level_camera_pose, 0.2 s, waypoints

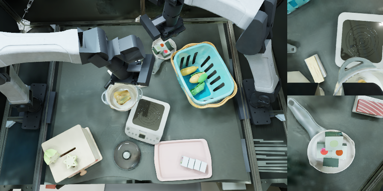R 116 631 469, -7 100 3, -53 -6 84, 46. L -74 619 235, 36 93 -8, -24 0 -97, 4. Camera 768, -1 96 28, 100 1 0
R529658367493600503447494584046 L481655309536593492476500403004

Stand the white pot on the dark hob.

R529658367493600503447494584047 L490654304535593491474500403000
